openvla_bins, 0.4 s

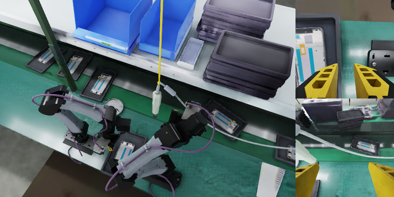R 177 78 974, 29 -34 89, 93 32 -19, 93. L -208 252 1160, -16 80 58, -93 -32 18, 27. Camera 1152, 0 -56 -83

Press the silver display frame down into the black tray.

128 128 128 128 128 128 255 128 128 128 128 127 127 73
